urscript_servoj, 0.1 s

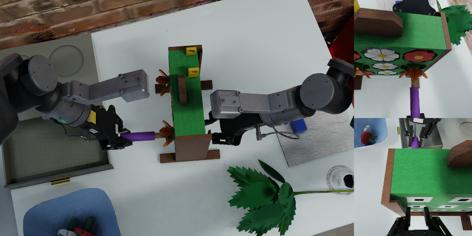R joints 40 68 -64 -107 38 19 40, 370 -114 115, 15 69 -71, 98 -20 1, 23. L joints -95 32 122 -81 -56 15 -56, 401 52 115, -24 -44 -87, -97 19 17, 17. Camera 157 14 980, 28 -8 -96, -28 -96 0
servoj([0.7031, 1.1819, -1.1220, -1.8680, 0.6658, 0.3320, 0.7030]) # right
rq_move(172) # right
servoj([-1.6608, 0.5527, 2.1365, -1.4153, -0.9698, 0.2637, -0.9822]) # left
rq_move(194) # left

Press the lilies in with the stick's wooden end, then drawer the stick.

servoj([-1.6507, 0.5324, 2.1324, -1.3811, -0.9725, 0.2482, -1.0017]) # left
rq_move(255) # left
